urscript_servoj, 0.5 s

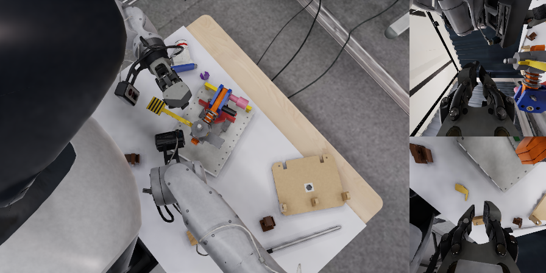R joints -39 -58 -9 -111 -49 29 68, 210 -40 100, 13 13 -98, 88 -48 5, 18. L joints 45 -55 -9 -57 105 57 82, 305 78 261, -19 -97 17, 15 -20 -97, 0. Camera 142 -192 1115, 17 20 -96, 76 -65 0
servoj([-0.6778, -1.0082, -0.1593, -1.9444, -0.8514, 0.5104, 1.1935]) # right
rq_move(216) # right
servoj([0.7801, -0.9524, -0.1653, -0.9926, 1.8296, 0.9874, 1.4280]) # left
rq_move(255) # left

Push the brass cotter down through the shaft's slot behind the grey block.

servoj([-0.8601, -1.1558, -0.1070, -1.6955, -0.8194, 0.6881, 1.2164]) # right
rq_move(220) # right
servoj([0.8330, -0.9620, -0.2689, -0.9952, 1.8929, 0.9490, 1.4406]) # left
